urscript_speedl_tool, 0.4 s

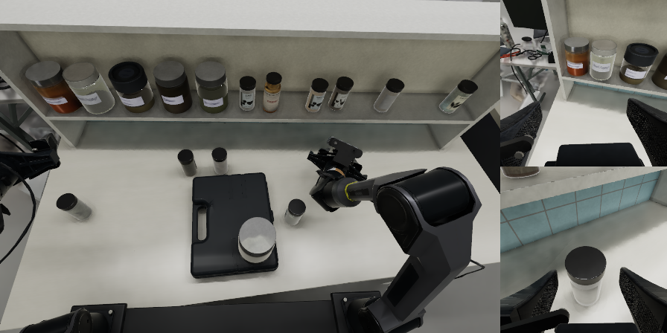R 287 616 409, 43 46 78, 88 -1 -48, 69. L -408 385 265, -26 42 87, 96 0 29, 99. Camera 694, 3 86 52, 100 -3 0

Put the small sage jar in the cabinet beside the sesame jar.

speedl(in_tool([0.001, -0.002, 0.042, 0.00, 0.00, 0.00]), a=5) # right
rq_move(76) # right
speedl(in_tool([0.000, 0.000, 0.000, 0.00, 0.00, 0.00]), a=5) # left
rq_move(1) # left
